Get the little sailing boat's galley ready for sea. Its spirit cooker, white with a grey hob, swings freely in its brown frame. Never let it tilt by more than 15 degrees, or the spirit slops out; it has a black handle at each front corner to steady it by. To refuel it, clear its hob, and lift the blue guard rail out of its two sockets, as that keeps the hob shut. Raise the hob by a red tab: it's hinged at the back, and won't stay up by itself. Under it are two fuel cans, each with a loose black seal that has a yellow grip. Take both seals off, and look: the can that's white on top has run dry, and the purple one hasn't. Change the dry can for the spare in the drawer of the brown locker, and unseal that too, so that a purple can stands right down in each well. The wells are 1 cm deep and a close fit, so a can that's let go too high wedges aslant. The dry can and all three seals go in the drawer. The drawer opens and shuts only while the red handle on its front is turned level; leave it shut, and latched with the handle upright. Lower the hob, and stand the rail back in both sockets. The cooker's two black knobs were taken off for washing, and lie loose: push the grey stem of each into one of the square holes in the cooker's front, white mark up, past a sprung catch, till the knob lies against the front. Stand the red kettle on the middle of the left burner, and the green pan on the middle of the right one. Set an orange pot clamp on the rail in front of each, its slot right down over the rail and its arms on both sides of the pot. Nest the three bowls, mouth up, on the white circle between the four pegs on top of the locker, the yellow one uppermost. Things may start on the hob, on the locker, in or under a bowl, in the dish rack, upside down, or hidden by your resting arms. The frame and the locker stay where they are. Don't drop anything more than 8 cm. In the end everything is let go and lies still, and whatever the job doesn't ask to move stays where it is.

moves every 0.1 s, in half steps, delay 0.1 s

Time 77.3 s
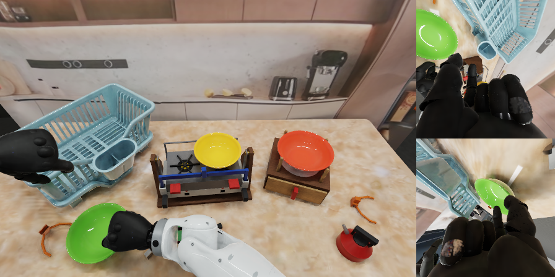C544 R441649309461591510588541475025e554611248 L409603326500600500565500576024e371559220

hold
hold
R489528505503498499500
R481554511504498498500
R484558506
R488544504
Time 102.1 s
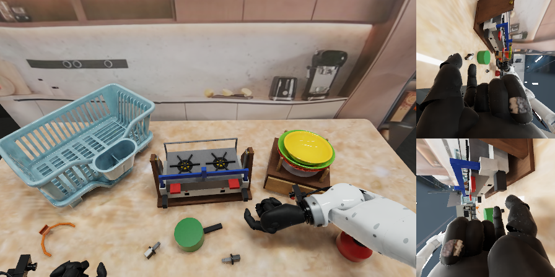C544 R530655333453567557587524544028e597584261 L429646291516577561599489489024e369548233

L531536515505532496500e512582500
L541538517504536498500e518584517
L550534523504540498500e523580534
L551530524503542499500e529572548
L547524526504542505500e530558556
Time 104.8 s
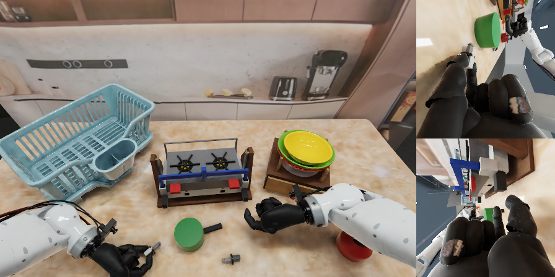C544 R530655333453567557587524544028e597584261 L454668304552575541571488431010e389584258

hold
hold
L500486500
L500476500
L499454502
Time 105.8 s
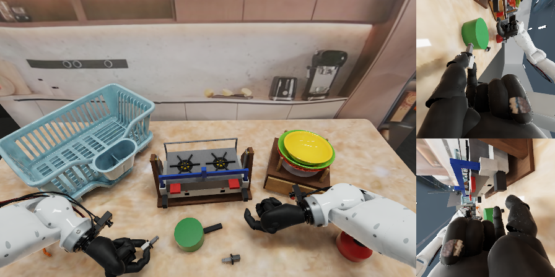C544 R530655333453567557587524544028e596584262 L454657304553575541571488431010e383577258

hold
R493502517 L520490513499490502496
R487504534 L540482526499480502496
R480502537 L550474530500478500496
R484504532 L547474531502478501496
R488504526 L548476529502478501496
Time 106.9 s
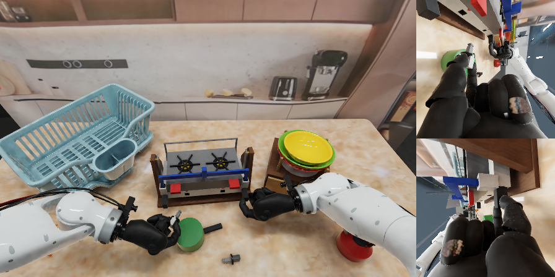C544 R526657342453567557587524544015e588586269 L475649319531577556592490462009e384577258

R499498502501500498490 L558492524498478499496
R499496502 L558498524500480500496
R499496502 L561504523500480500496
R499496502 L561510523500478500496
L563516520500478500496
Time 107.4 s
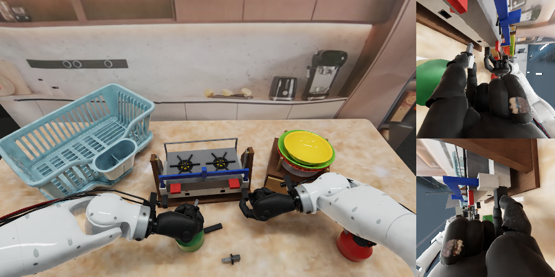C544 R527657342453568557587523544015e589585269 L489649326518577561598491483009e390583261

L563520520500478500496
L558520521498480499496
L546518518498482499496
Re501490510 L535514516499486502496
Re500490512 L520510506499492502496
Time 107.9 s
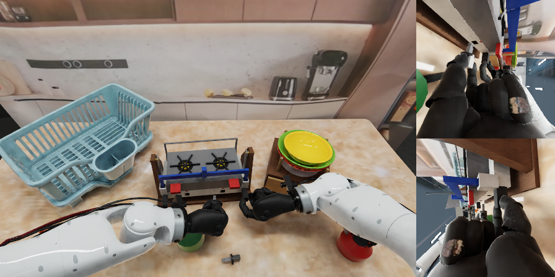C544 R527657341453568557587523544015e589585270 L503654331507578563600491500009e400591264

L517506507500494500496
L518510509500492500496
L521506509500494500496
L514506507500494500496
L512506508
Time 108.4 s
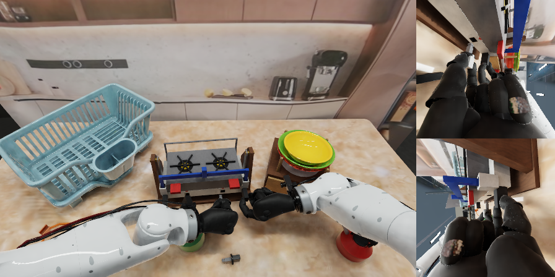C544 R527657341453568557587523544015e589584270 L507655333503578563599492505009e405594265

L514506504500494500496
L513506506500494500496
L514506504500496500496
L507504504
Re497494508
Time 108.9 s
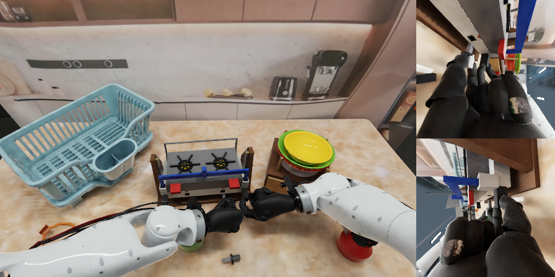C544 R527657341453568557587523544015e589583271 L510656334501578563599492509009e408596265

Re497494508
hold
hold
hold
L497500508498498499496
L496500517498496499496
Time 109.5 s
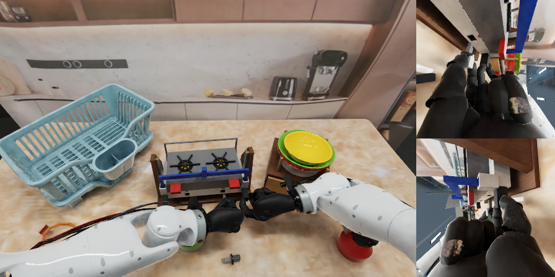C544 R527657342453568557587523544015e589583271 L510656334500578563599491510009e408596265

L497500519
L498498518
L498496518
L500496519
L498498521
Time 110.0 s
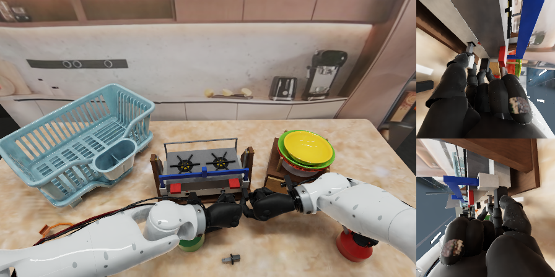C544 R527657342454568557587523544015e589582271 L510657338500578562599491510009e410596267

L495500523
L494498520
R496502495 L492496523
R496502495 L490494527
R496502495 L490492527
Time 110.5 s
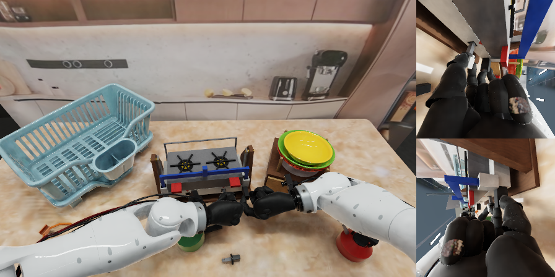C544 R527656343454567558588522543015e589582271 L510658339502579561599491509009e411596268

R496502492 L489492531504496501496
R494504491 L489494536504494501496
R494504491 L488492533504494501496
R492504490 L487490527
R494504491 L493494514
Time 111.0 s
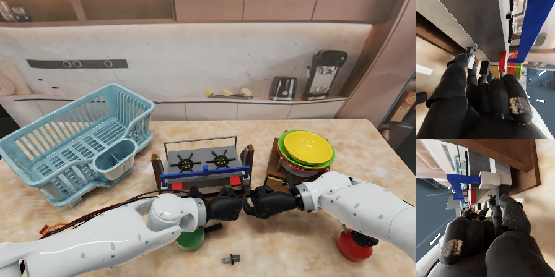C544 R528656343454567558587522543013e589582271 L510657342500578562599491510009e412596269

R494504491 L494494513
R496504492 L495494511
R496504492 L495494508
R496506492 L496496507
R497506493 L497496505
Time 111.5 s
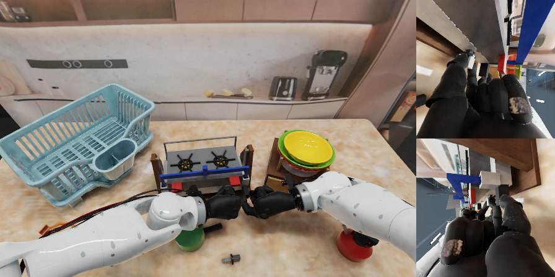C544 R527656343454567558587522543013e589582271 L509657343500578562599491511009e412596269

R496504495 L498496503
R498504496
R498504496
R498504496
R499504497
R499504497
R499504497
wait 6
R499504497500498500516
R499504497500498500516
R499504497498500499508
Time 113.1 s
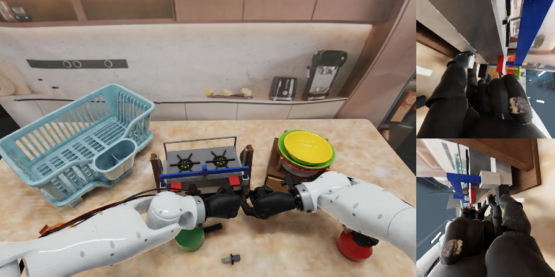C544 R526655343453566558587523545019e589582271 L509657344500578563599491512009e412596269

R504506498
R504504498
R504504498
R504506501502500497500
R504506505506502494500
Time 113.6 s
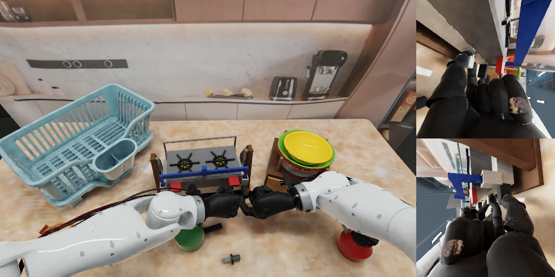C544 R526656343453567558587522544019e589582271 L509657344499578563599491512009e412596269

R504506508508502496500
R505504511508502496500
R505506515509504494500
R503504517511506495500
R505502515509506497500
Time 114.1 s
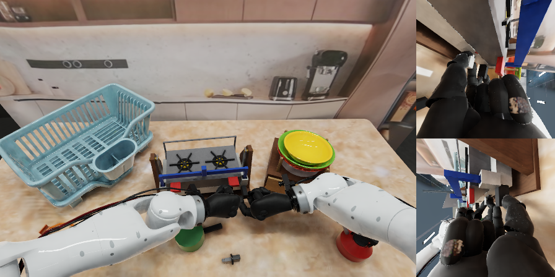C544 R526658344457564564588515545020e590582271 L508657344499578563599492512009e412596269

R507500512505504496477
R507500507501502498477
R506496506502502501489
R504498508502502501489
R504498508503502499489
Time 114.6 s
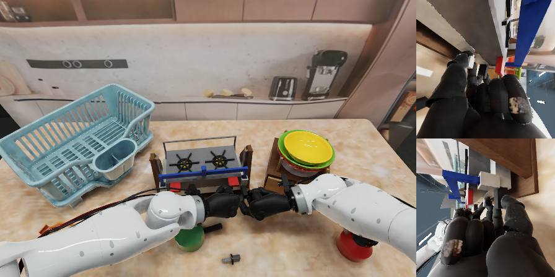C544 R526658345458564565589513544016e590582271 L508657344499578563599492512009e412596269

R506496509
R506498506
R506498506
R506498506
R506498506
R506498506
R506498506
R506498506
R506498506
R506498506
R506498506
R506498506
R506498506
R503498502500500500490 L503504499506492502496
R501498498 L504506501514484504496
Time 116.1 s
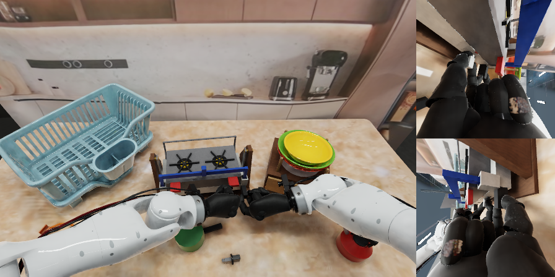C544 R526658345458563565589513544016e590582271 L508657344498577564599492514009e412596269

R501498498498500499490 L504504498507490504496
R501496498 L499500497498498503496
R501496496497498501490 L500500500496500507496
R502496494 L500500500497500508496
R501496496 L499502502500498500496
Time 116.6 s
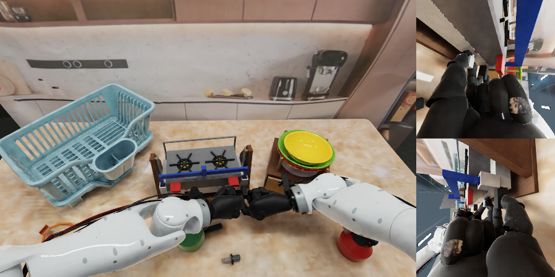C544 R526658345459565564589513544016e591582271 L509657344492575565598496517009e413597268

R501498496 L499502504500498493496
R501498496 L498504506
R501498496 L497502508499498502496
R499498494 L497502508
R498498496 L496502507
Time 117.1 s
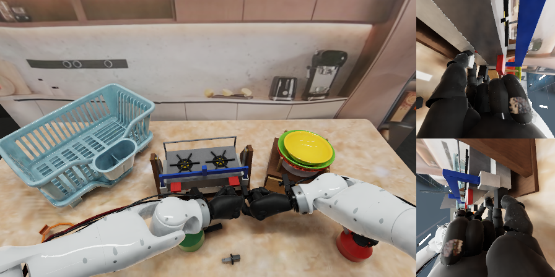C544 R526657344459565564589513544016e591581271 L509657344494576565598493517009e413597268

R498498496 L496502507
R498500496 L496502507
R498500496 L496502507
R498498496 L496502507
R498498496 L496502507
R498500496 L496502507
R498500496 L496502507
R498498496 L496502507
R498498496 L496502507
R498500496 L496502507
R498500496 L496502507
R498498496 L493504507
R496498495 L493504507
R497498493 L492504509
R496498492 L491504511
R496498492 L491504513
R496498492 L490504515
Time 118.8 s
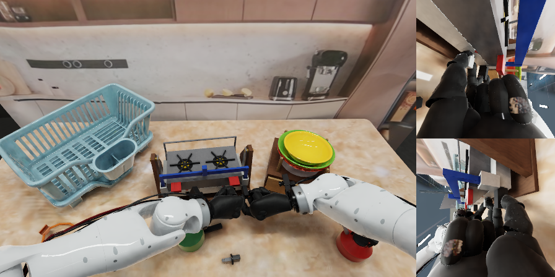C544 R526657344460565565589513543015e591581270 L509657344494576565598493517009e413597268

R496498492 L490504515
R496498492 L488504514
R494498491 L488504514
R494498491 L488504514
R494498491 L490504512
R494500491 L490504512
R496500492 L490504512
R496498492 L490504512
R494498491 L490504512
R494500491 L490504512
R494500491 L490504512
R494498491 L490504512
R494498491 L490504512
R496500492 L488502514
R496502492 L488502514
R496502492 L490500515
R497502491 L490500515
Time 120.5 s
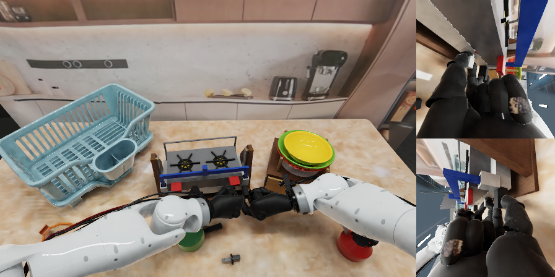C544 R526657345460565565589513543015e592581270 L510657344495576565598493516009e413597268

R497504491 L490498515
R497504491 L490498515
R497504491 L490498515
R497504491 L490498515
R497504491 L490498515
R497504491 L490498515
R497504491 L490498515
R497504491 L490498515
R497504491 L490498515
R497504491 L490498515
R497504491 L490498515
R497504491 L490498515
R497504491 L490498515
R497504491 L490498515
R497504491 L490498515
R497504491 L489498517
R496504488 L488496518
R496506488 L487496520
R497506486 L486494522
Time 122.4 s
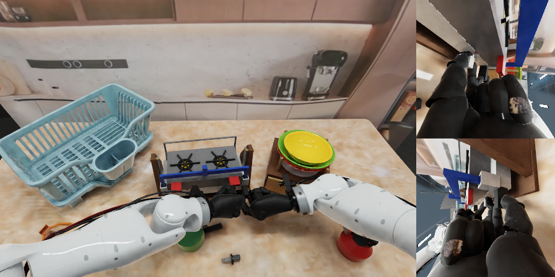C544 R526657345459564565589513543015e591581270 L510657345495576565598493516009e413597269

R497506486 L486494522
R496506488 L487498516
R496506488 L487498516
R496506488 L489498517
R496506488 L487498516
R496506488 L487496516
R496506488 L487496516
R496506488 L487498516
R496506488 L487498516
R496506488 L487496516
R496506488 L487496516
R496506488 L487498516
R496506488 L490496515
R497506486 L488496518
R497506486 L487496520
R497506486 L487496520
R497506486 L487496520
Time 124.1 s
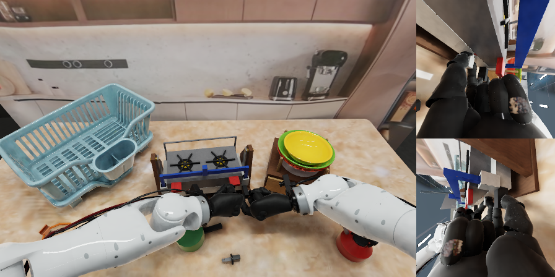C544 R526657344459564565589513543015e592581270 L509656345495576564598493516009e413597269

R497506486 L487496520
R497506486 L487496520
R497506486 L487496520
R497506486 L487496520
R497506486 L485496519
R497506486 L485494519
R497506486 L487494520
R497506486 L488496518
R497506486 L485496519
R497506486 L487494520
R497506486 L487494520
R497504491 L490496515
R499502494 L493498510502498501496
R499502494498498499490 L493498510
R499502497 L497500508
R500500500503500499490 L501502503500500500496
hold
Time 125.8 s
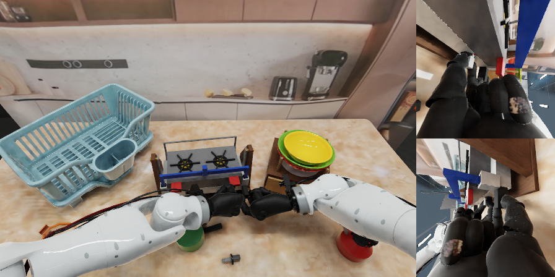C544 R526657345460564565589513543015e591581270 L509657345495576564599493516009e413597269

L501500503500498500518
L499500502500498500518
L499500502500498500509
hold
hold
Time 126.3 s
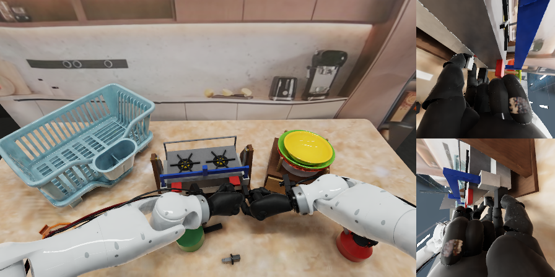C544 R527657345460564566590512543015e592581270 L509656346494576565598493517017e412596269

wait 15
L503474478
L502448456502500501500
L487440458512502503500
L469448467520500506500
L459452478526498508505
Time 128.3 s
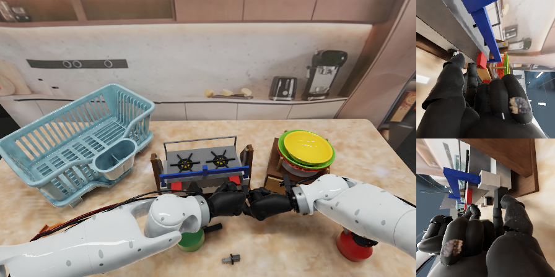C544 R527657345460564566589512543015e592581270 L507642341493569572598492516018e406594266

L457450481529498507505
L457454489528500509505
L463458495529500510500
L471464505531500511500
L475468512528502511500
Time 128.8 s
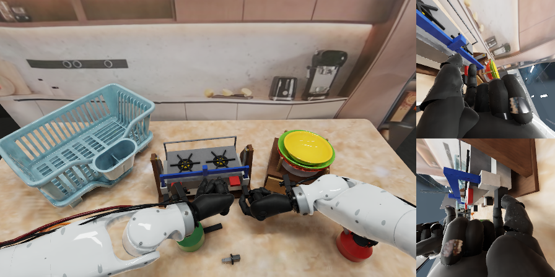C544 R527657345460564566589512543015e592581270 L499627340490543589599494514023e397589263

L478472519527502513500
L479474525528502516500
L487494513515500510500
L488510504504498505500
L491514499e497492505
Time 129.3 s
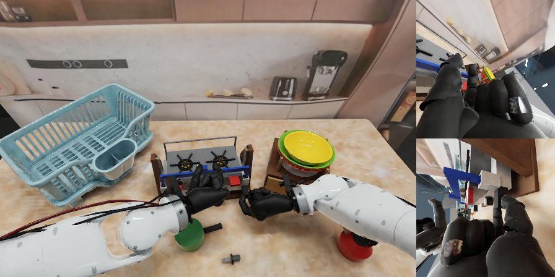C544 R527657344460564566589512543015e592581270 L496620344489525596599498512024e395587264

L491514499e497492505
L490512501
L491514499
L494512498
L496508499
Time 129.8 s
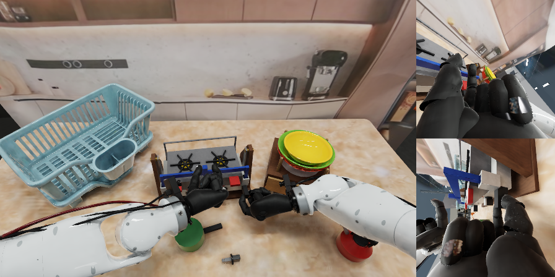C544 R527657344460564566589512543015e592581270 L496621344489525596599499512024e394586264

L497504501
hold
hold
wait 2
L497520515
L494540527497500501500
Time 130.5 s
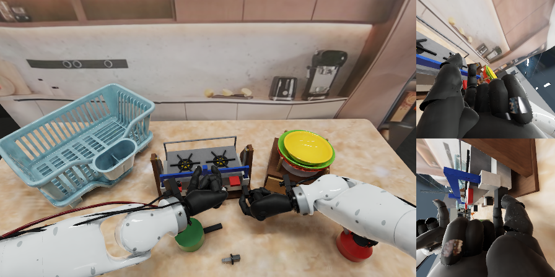C544 R527657344459564566589512543015e592581270 L495623345488525596599500513024e395586265

L497540527
L498528521
L501516510e508490520
L502508504e503486521
L505502503500502500474
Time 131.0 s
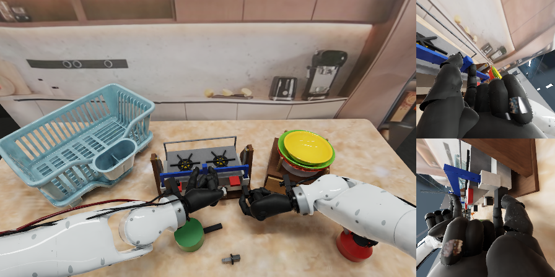C544 R527657344459564566589512543015e592581270 L494630349488526596599500513024e397586267

L503500502500500500474
L502498501501500498493
L503498499501500498493
L503498499500500500493
L502496501
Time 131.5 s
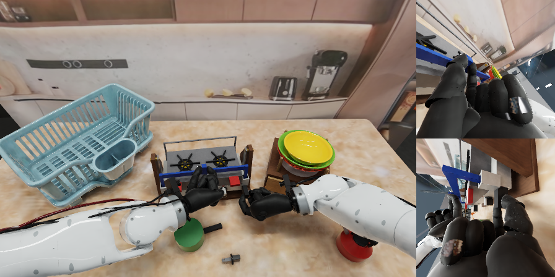C544 R526657344459564566589512543015e592581270 L494630350488527596599500512012e397585268

L502492501498500499494
L501484503
L502476501
L500468500e491478511
L500462500e488474511
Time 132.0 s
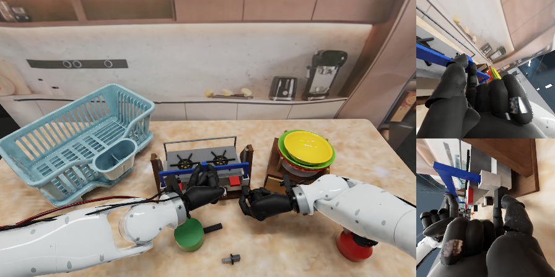C544 R526657344459564566589512543015e592581270 L494626350488528595599500513012e396584269

L502456501
L504458498
L504472498
L501488498
hold
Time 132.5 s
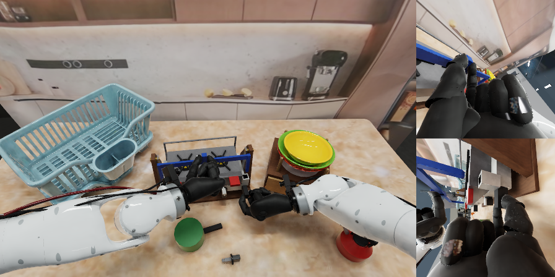C544 R526657344459564566589512543015e592581270 L494619350488527595599500513012e393580269

hold
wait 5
L477492485488502500494
L452484468477502499494
L445476467478502500494
L450474463478504497494
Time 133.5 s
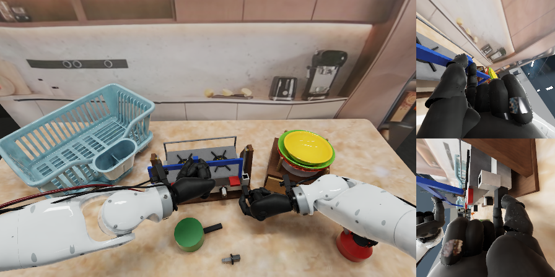C544 R526657344459564566589512543015e592581270 L486617345489540591599501511012e386574265

L448476463475504498494
L447476465478502500494
L448474466479502498494
L448478463477504499494
L445478467477504499494
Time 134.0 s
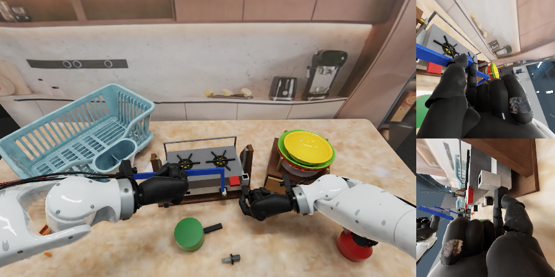C544 R526657344459564566589512543015e592581270 L471612335492560579600502508012e375561253

L445476467477502499494
L445476467477502499494
L447478468478504500494
L445482467478502500494
L442484464477502499494
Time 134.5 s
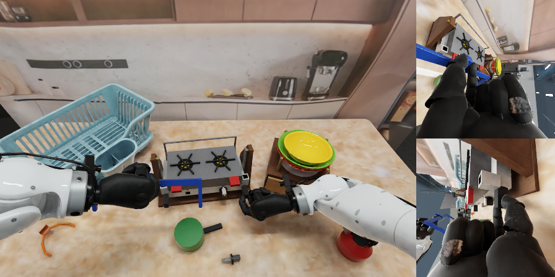C544 R526657344459564566589512543015e592581270 L457608325495577563600503505012e370550241

L449486469477502499494
L450500467474502500494
L449514461471502500494
L460516474478500500494
L470528476480500501494
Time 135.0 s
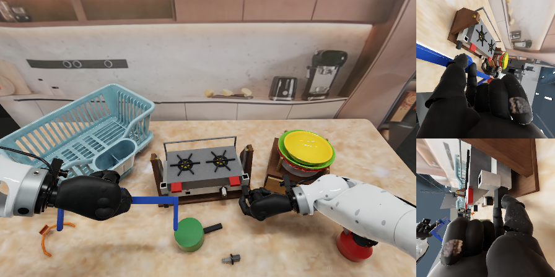C544 R526657344459564566589513543015e592581270 L445608315497590544600503501012e368544233

L472546467474502500494
L472548467476502501494
L479554474476502501494
L487562472474502500494
L489566473474500500494
